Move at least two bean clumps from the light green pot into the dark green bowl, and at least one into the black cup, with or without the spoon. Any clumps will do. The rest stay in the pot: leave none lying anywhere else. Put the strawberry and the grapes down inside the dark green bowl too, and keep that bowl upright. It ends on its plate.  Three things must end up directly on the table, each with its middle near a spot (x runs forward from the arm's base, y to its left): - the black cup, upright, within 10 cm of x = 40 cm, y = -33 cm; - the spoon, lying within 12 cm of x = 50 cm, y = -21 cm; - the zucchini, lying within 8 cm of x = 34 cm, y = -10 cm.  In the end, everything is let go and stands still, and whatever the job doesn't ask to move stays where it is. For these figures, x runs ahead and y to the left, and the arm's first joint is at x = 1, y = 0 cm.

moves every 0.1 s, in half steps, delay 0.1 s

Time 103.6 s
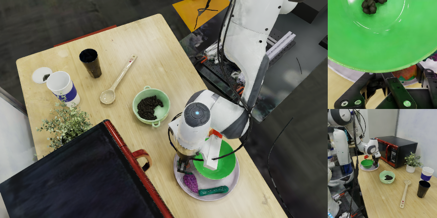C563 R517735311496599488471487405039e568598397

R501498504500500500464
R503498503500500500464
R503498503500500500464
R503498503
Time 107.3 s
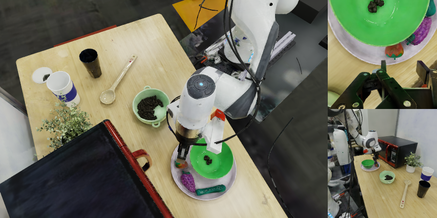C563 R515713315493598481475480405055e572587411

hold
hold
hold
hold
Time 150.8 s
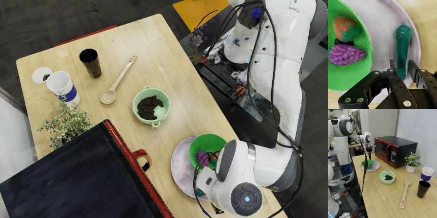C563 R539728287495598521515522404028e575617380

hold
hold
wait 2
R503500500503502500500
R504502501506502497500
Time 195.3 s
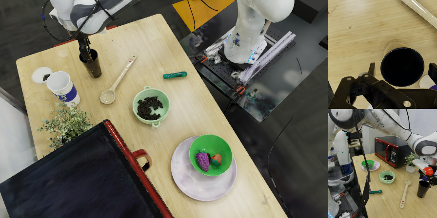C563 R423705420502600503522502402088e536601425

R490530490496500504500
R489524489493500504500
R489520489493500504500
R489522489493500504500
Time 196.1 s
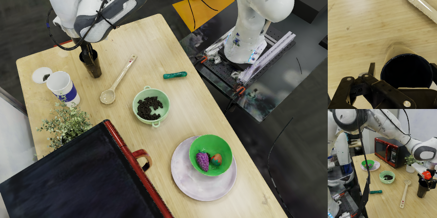C563 R423712420502600505522504403088e534604423

R489514489490500504500
R489508489490500504500
R489506489490500504500
R489506489492500503500
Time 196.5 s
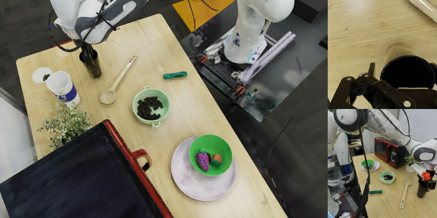C563 R423714420502600504522504402088e533604423

R489506489492500503500
R490506493493500504500
R491504497
R496504499
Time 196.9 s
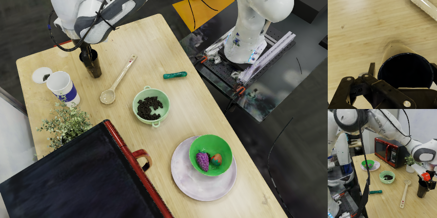C563 R421714419500600501520501402088e533604423

hold
hold
hold
hold
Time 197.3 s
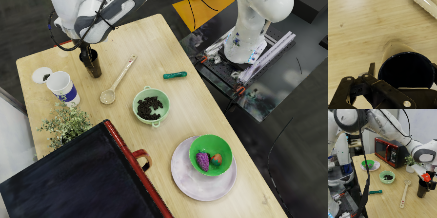C563 R421715419500600500521500402088e533604424

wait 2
R501500501501500499460
R501498501501500499460
R501498501501500499460
R501498501501500499460
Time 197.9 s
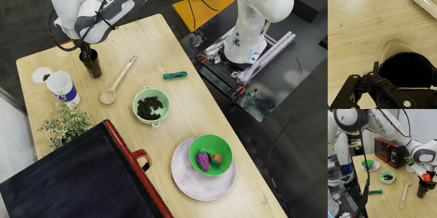C563 R421715419500600500521500402076e533604424

R501498501501500499460
R501498501501500499460
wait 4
R504478504
R507456510
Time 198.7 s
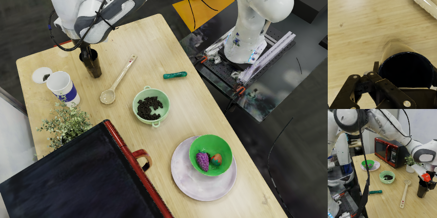C563 R421715419500600500521500402076e533604424

R524448529
R543446550
R546458548
R561472554
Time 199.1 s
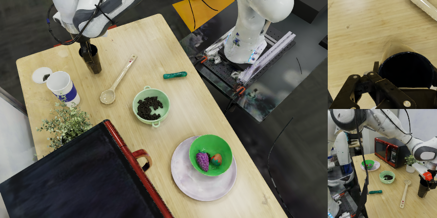C563 R422710423500600501521500402076e535602425

R573484560
R580490567
R564492552
R566490553500496506490
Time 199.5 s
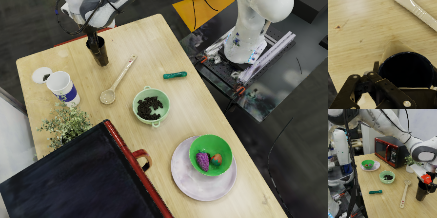C563 R431708433502600501520500402076e540596429

R569490556500496506490
R571490561500496506490
R560490547
R553496540500498506490
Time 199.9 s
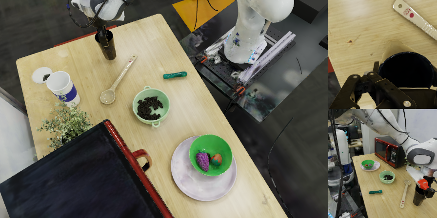C563 R439708441503600501521500402076e545591433

R546502533500498506490
R540506531500498506490
R534508528500496506490
R526502522500496506490
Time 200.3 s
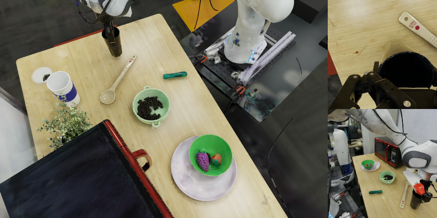C563 R444710445503600500520500402076e548588435

R519504515500498506490
R511506511500498506490
R509508508501498507490
R506512508500498506490
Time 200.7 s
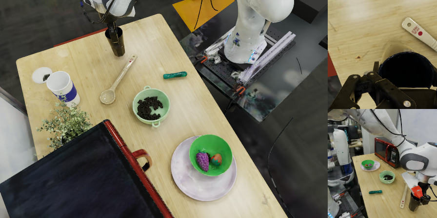C563 R446712447503600500521500402076e548588436

R504514507500498506490
R503514506500498506490
R500510506500498506490
R497506503500498506490
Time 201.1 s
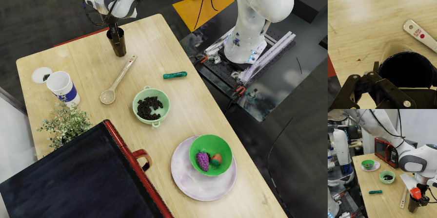C563 R448714448502600501521500402076e548588436

R496504501500498506490
R496502501500500506490
R496502501
hold
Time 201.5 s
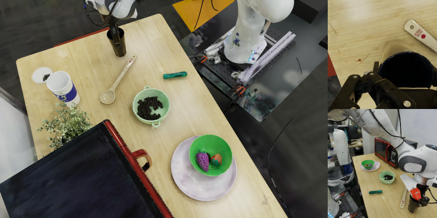C563 R447714448502600501521501402076e548588436

hold
hold
hold
R500496500
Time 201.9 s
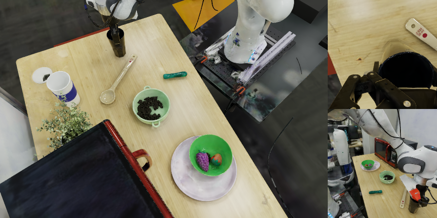C563 R447715448500600501521501402076e548588436

R501496499
R501496499
R501496499
hold
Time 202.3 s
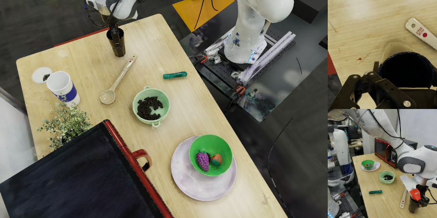C563 R447714448500600501521501402076e548588436

hold
hold
hold
hold
R501500501500498500514
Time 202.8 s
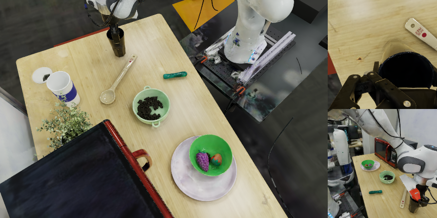C563 R447714448500600501521501402076e549587436

R500500500500498500512
R500500500500500500512
R500500500500500500506
hold
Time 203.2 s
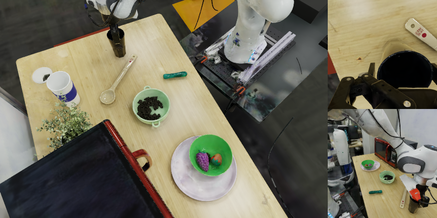C563 R447714448500600501522501402088e549587436

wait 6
R500476500
R500450500
R500408500
R501374501
R503354503
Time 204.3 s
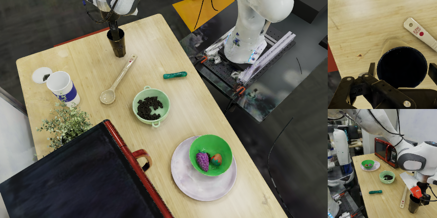C563 R447708448499600500524501403088e552585438

R503350503
R504396501501506499500
R506444500503506497500
R506484500504506496500
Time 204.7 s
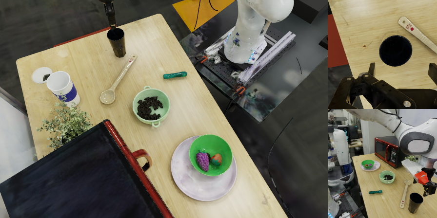C563 R447688448498600498524499403088e560581444

R501504501506506494500
R500508500506506494500
R499508501507506496500
R496506501506504497500
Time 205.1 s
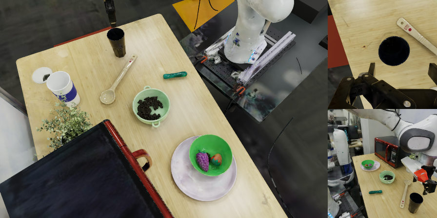C563 R448686448499600498523499403088e562580444

R493502501
R493498501
R494496503
R497496503
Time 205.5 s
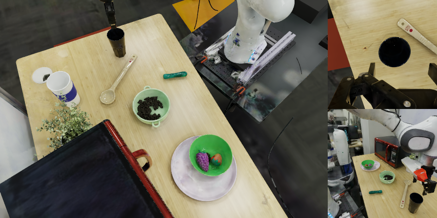C563 R447687448500600500522500402088e561581443

hold
hold
hold
hold
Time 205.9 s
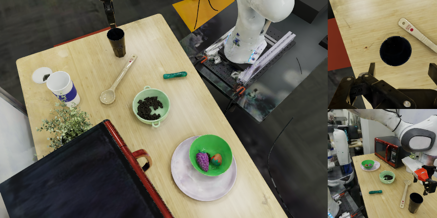C563 R447687448500600501521501402088e560581443

hold
hold
hold
hold
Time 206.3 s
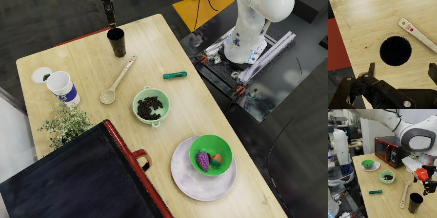C563 R447687448500600501521501402088e560581443

hold
hold
hold
hold
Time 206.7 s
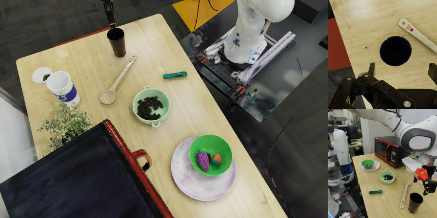C563 R447687448500600501521501402088e560581443

hold
hold
hold
hold
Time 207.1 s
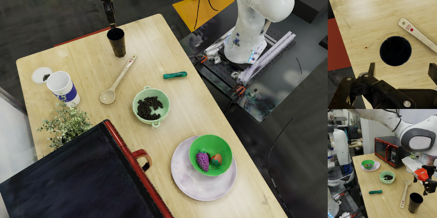C563 R447687448500600501521501402088e560581443

done
